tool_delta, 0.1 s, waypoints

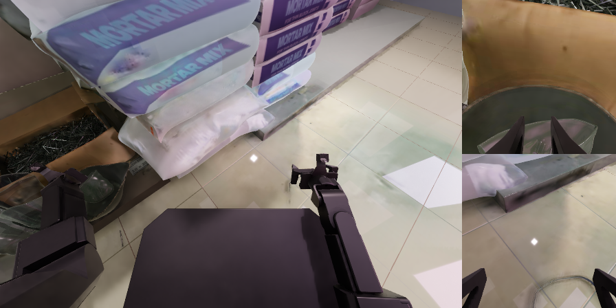R 291 507 234, 8 52 85, 99 -13 -2, 99. L -670 577 210, -63 65 42, 56 1 83, 23. Base. Camera 770, 0 87 50, 100 0 0

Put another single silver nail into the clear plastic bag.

R500501500500499500500 L485485466501502499501 B500500500
